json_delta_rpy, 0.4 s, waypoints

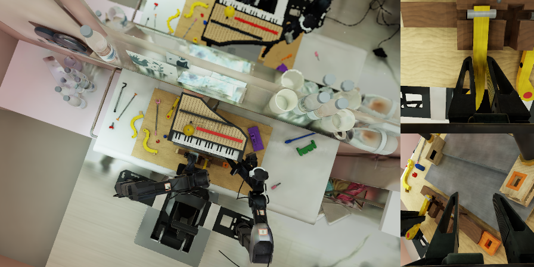R 347 -95 168, 43 79 -44, 55 -61 -57, 35. L 236 55 117, 32 2 -95, 9 -100 1, 13. Camera 329 46 1296, 6 2 -100, 36 -93 0

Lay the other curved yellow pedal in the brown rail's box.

{"right": {"position": {"x": 42.6, "y": -49.4, "z": -11.9}, "rotation": {"roll": -8.8, "pitch": -12.9, "yaw": -5.6}}, "left": {"position": {"x": -0.2, "y": 1.3, "z": -3.6}, "rotation": {"roll": 0.4, "pitch": 0.3, "yaw": 0.1}, "grip": 0.00}}
